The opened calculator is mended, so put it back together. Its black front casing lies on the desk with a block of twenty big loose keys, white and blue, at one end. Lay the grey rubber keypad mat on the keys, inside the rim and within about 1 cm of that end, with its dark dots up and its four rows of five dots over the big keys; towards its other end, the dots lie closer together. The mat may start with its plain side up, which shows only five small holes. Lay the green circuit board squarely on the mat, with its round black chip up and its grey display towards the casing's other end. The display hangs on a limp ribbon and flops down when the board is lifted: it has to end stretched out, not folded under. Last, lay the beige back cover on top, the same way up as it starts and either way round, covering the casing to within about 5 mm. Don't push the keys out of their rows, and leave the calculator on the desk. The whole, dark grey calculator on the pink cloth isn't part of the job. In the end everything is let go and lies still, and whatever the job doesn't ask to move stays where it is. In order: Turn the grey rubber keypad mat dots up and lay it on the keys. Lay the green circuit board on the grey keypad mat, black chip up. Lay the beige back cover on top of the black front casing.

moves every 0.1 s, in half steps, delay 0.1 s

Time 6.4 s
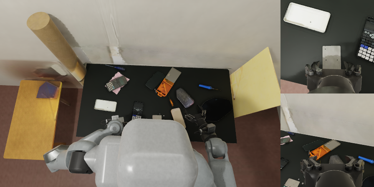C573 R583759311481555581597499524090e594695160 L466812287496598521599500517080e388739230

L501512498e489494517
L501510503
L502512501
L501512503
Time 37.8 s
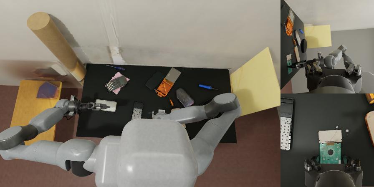C573 R534817284500600500600500495072e611695295 L454744306599488502488401492080e360689249

R500500500500500500487
R503500499500500500487
R504500500500500500487
R504500500500500500494
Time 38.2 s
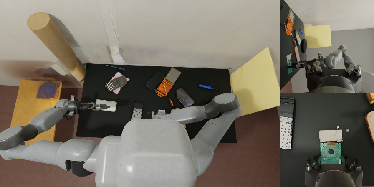C573 R534817284500600501600500495065e611695295 L454744306599488502488401492080e360689249

R503502499498500499494
R502502501498500499494
R502500501501500498504
hold
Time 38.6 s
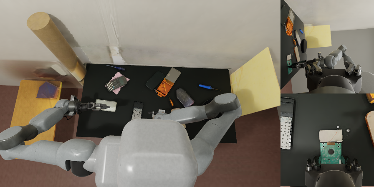C573 R534817284500600500600500495065e611695295 L454744306599488502488401492080e360689249

hold
hold
hold
R499480502
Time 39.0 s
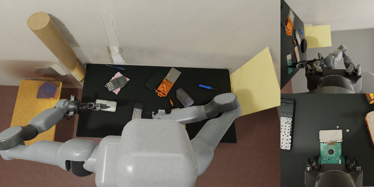C573 R534817284500600501600500495065e611694295 L454744306599488502488401492080e360689249

R495460504
R472436523499504502500
R455422538501508503500
R441434550503506502500
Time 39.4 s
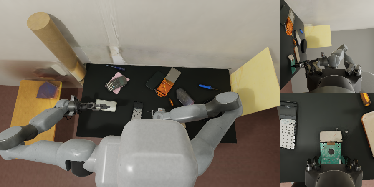C573 R531807286501600499600499492065e610692297 L454744306599488502488401492080e360689249

R439454549
R442466549502502501500e465510526
R442474549502504501500e465518523
R443486540501506503500
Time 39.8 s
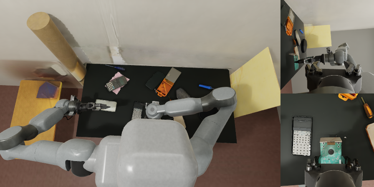C573 R520799295502600500599498489065e604691302 L454744306599488502488401492080e360689249

R453492534
R465494526
R473498521500502500500
R477502519e483522504
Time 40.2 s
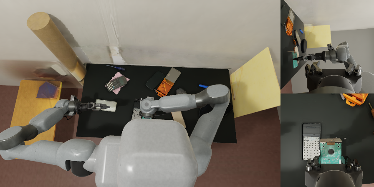C573 R513798300501600500599499487065e598693306 L454744306599488502488401492080e360689249

R478502517502504501500e488526500
R479504511
R485502509
R488504509499502502500
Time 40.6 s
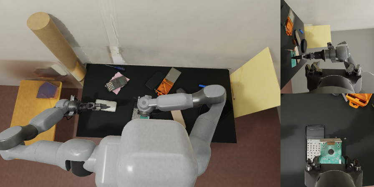C573 R510799303501600501599499485065e595696306 L454744306599488502488401492080e360689249

R490508508
R491510506500502500500
R491508506e495520497
R493504503e499518494
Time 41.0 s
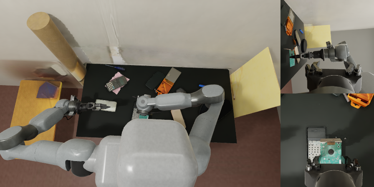C573 R509801304501600501599499484065e594698307 L454744306599488502488401492080e360689249

R496502500
hold
hold
R498498503
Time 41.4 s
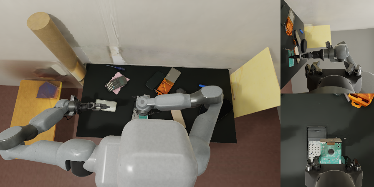C573 R508801304501600500599499484065e593699307 L454744306599488502488401492080e360689249

R498498503
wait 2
R492500521
R485500540
R476500551
R468500551
R462506542501502503500
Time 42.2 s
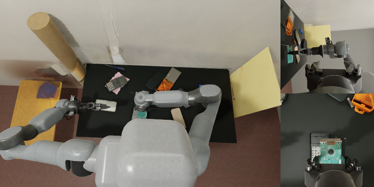C573 R505802312501600500599499484065e590700308 L454744306599488502488401492080e360689249

R456508536e463524510
R460520511e465534504
R465532488
R477532465
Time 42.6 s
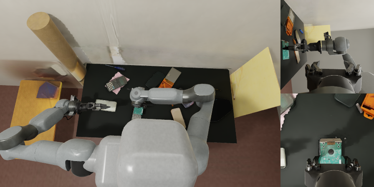C573 R498805316500600501598500483065e585704309 L454744306599488502488401492080e360689249

R486526461
R490518466
R493516472
R495516478
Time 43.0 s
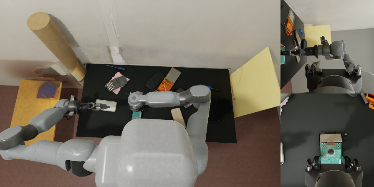C573 R496809311500600500598500483065e582708309 L454744306599488502488401492080e360689249

R495516481
R496514483e495518492
R496512488e495518492
R497512489
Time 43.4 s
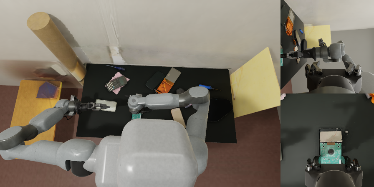C573 R496812308500600500599500483065e582710308 L454744306599488502488401492080e360689249

R497510493
R498506496
R498508496
R498510496
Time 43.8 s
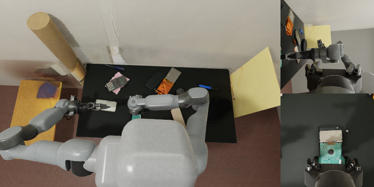C573 R496814307500600500599500483065e582711307 L454744306599488502488401492080e360689249

R499506497
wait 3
R497500501
hold
R497500501500500500514
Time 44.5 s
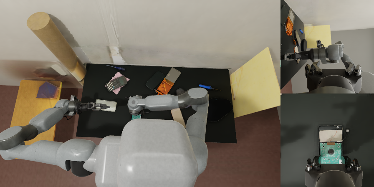C573 R495815307500600500599500483065e581712307 L454744306599488502488401492080e360689249

R497500501500500500509
R498500499500500500506
hold
hold
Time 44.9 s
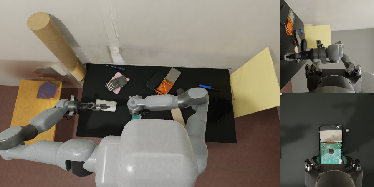C573 R495815307500600500599500483074e581711307 L454744306599488502488401492080e360689249

hold
R508480498
R515462498501498498500
R538454500503494499500
R556458497504488500500
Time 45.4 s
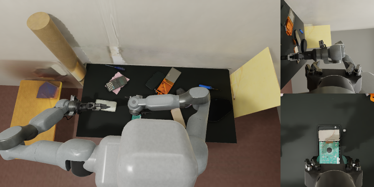C573 R498809306500600501599500486074e585708307 L454744306599488502488401492080e360689249

R566464496503488499500
R571474495503492499515
R576480495504492498515
R578482492504492498511e565452474
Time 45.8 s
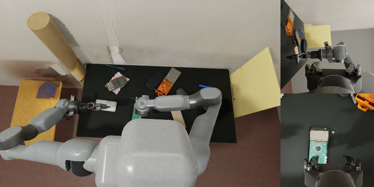C573 R513803304501600503600499494087e599700303 L454744306599488502488401492080e360689249

R575484492503492499500e566450470
R580488496503492499500
R581490494503494499500
R581492491503494499500
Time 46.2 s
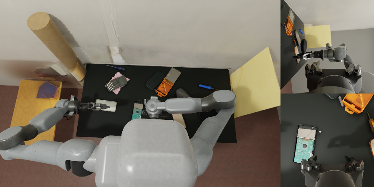C573 R526801303500600505600500500088e610694296 L454744306599488502488401492080e360689249

R579494490503494499500
R579496490503496499500
R581500491503496499500e559462435
R581502491503494499500e555462430
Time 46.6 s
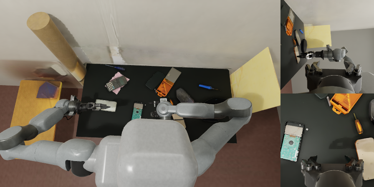C573 R540801301500600508600500506088e622688284 L454744306599488502488401492080e360689249

R581502491503494499500
R580504488502494501500
R580506488501496498500
R580508488501496498500
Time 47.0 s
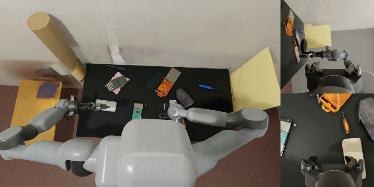C573 R556802300499600509599499512088e631682269 L454744306599488502488401492080e360689249

R575514490502494501500
R570518489503494499500
R565516491503496499500
R546512491
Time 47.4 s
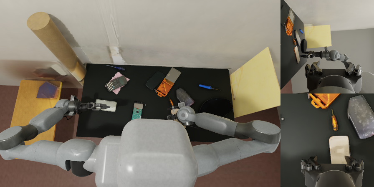C573 R568804299498599512598500520088e636680255 L454744306599488502488401492080e360689249

R537514493501498498500
R528516496503494499500
R524518491
R521514492498498499500e501492494
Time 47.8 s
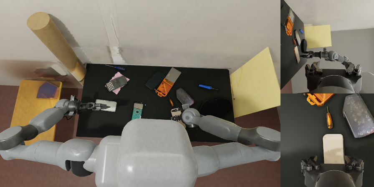C573 R573807298497599513598500522088e638679250 L454744306599488502488401492080e360689249

R518510494
R512508503503496499500
R508512503
R508514495500498500500
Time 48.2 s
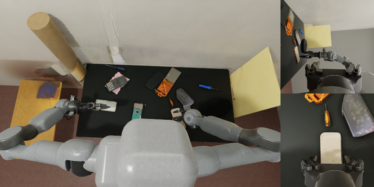C573 R575809298497599514597499524088e638678249 L454744306599488502488401492080e360689249

R508514495500496500500
R504508498
R504504498
hold
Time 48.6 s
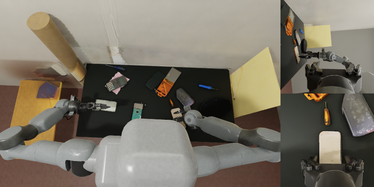C573 R576811297497599514597499526088e638678249 L454744306599488502488401492080e360689249

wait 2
R500506500
R499510502500498500500
R498512503
R499514502
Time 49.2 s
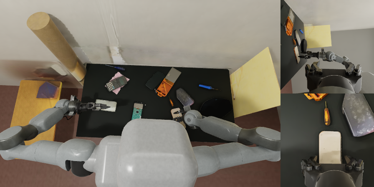C573 R576813298497599514596499527088e638679250 L454744306599488502488401492080e360689249

R500514500500498500500
R498514499
R500514500
R498514499
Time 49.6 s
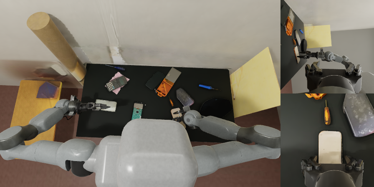C573 R576815298497599514596499527088e637679253 L454744306599488502488401492080e360689249

R501510498e495494520
R498504499e497492517
hold
R500498504
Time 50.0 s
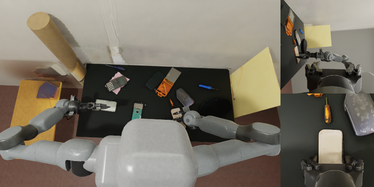C573 R576817298497599514596499528088e637679255 L454744306599488502488401492080e360689249

hold
hold
R501500503500500500492
R501500503500500500492
R500500500500500500484
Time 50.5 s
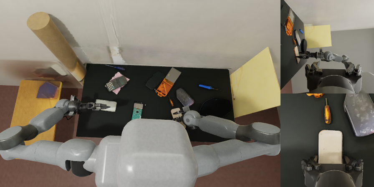C573 R576817298497599514596499528082e637679255 L454744306599488502488401492080e360689249

R498500499500500500484
R498500499500500500484
R500500500500500500484
R500500500500500500492
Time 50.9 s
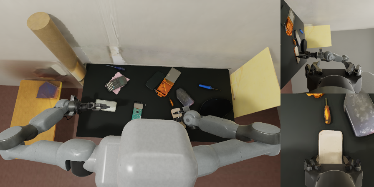C573 R576817298497599514596499528077e637679255 L454744306599488502488401492080e360689249

R500500500500500500492
R493478500500502500492
R485456502
R448440508502512501490
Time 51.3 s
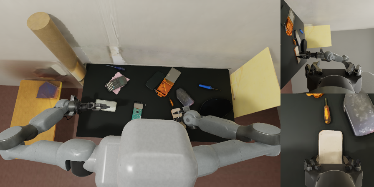C573 R575813297497599513596499527077e636678256 L454744306599488502488401492080e360689249

R420434512502520501490
R407448510501512503490
R413466512501508503490
R420476507502506501490
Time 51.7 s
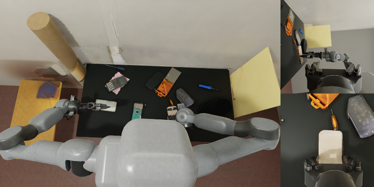C573 R561803299499599514599499513077e634679264 L454744306599488502488401492080e360689249

R445484501
R442490499499502502490
R434490504500510500490
R419488506500506500490
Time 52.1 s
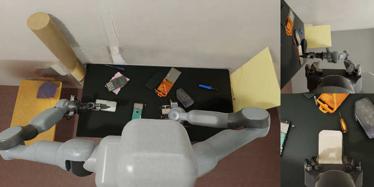C573 R550801300500599515600499506077e628681276 L454744306599488502488401492080e360689249

R443492500
R444496503499502502490
R436498505500510500490
R420496507502508501490
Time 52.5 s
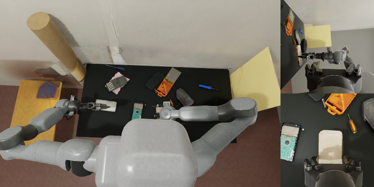C573 R538799301501599514600499501077e619684289 L454744306599488502488401492080e360689249

R445498501
R445502501499504502490e447510547
R441506504500510500490e436514554
R436504508500506500490
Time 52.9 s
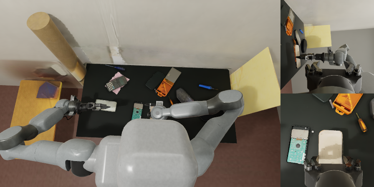C573 R526800302501599514600499495077e609688299 L454744306599488502488401492080e360689249

R450504502500504500490
R460508501500506500490
R466510498500506500490
R472508499500506500490
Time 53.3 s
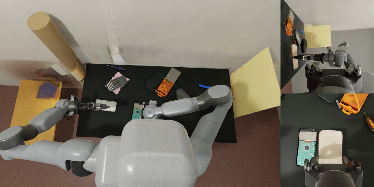C573 R518801303502599514599499490077e600692305 L454744306599488502488401492080e360689249

R478508498499504502490
R481506500499504502490
R488504500e483496513
R491504499500504500490e484496511
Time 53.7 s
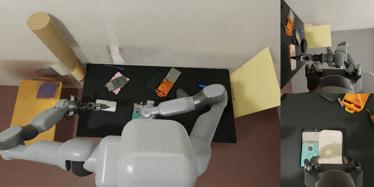C573 R515803303502599514599500486077e596694307 L454744306599488502488401492080e360689249

R493508503501504498490
R493510500498504499490
R492512497498506499490
R494508499
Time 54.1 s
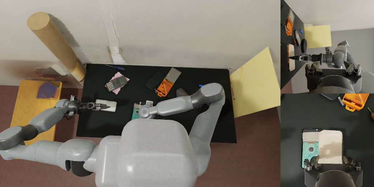C573 R514804303503599514599499483077e594694308 L454744306599488502488401492080e360689249

R497502498
hold
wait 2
R480502509
R460506520
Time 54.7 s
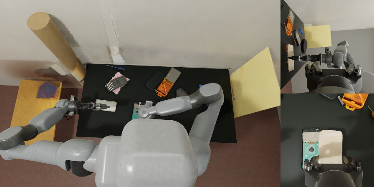C573 R512805304504599514598499482077e591696309 L454744306599488502488401492080e360689249

R443510528
R442510525
R456508518
R464512513
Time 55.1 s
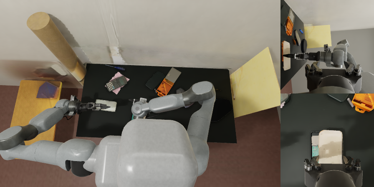C573 R502807309503599514598499482077e582698312 L454744306599488502488401492080e360689249

R469514512500498500490
R472514511
R482508506e493520496
R487510502e497522493
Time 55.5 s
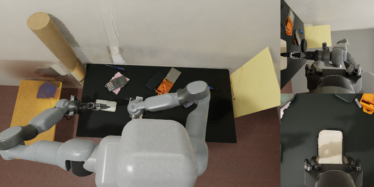C573 R498809311503599514599499483077e578701313 L454744306599488502488401492080e360689249

R491514499
R493514503
R493510503
R496510500
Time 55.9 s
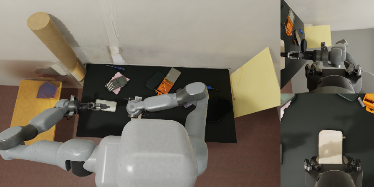C573 R497811312503599514599499483077e578703312 L454744306599488502488401492080e360689249

R497512498
R498510499
R498510499
R498510499e504514493
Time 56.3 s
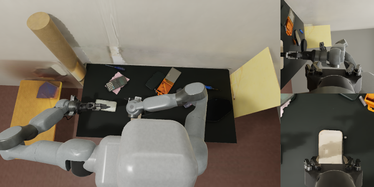C573 R496813312503599514599499483077e577704312 L454744306599488502488401492080e360689249

R499506497e504512493
hold
hold
hold
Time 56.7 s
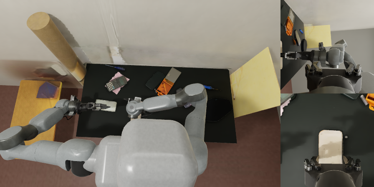C573 R496814312503599514599499483077e577706311 L454744306599488502488401492080e360689249

R502500501500498500514
R500500500500498500513
R500500500500500500510
hold
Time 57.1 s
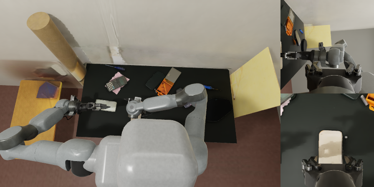C573 R496814312503599514599499484088e577706311 L454744306599488502488401492080e360689249

hold
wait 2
R500486500
R500472500
R499448502
